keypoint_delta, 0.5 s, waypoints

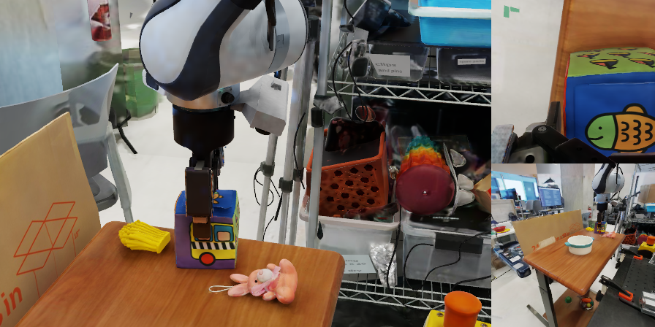R -51 451 772, 0 100 0, -7 0 -100, 88. Camera 502, 0 43 90, 100 0 0

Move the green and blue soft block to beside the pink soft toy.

R503454496503500505502501496
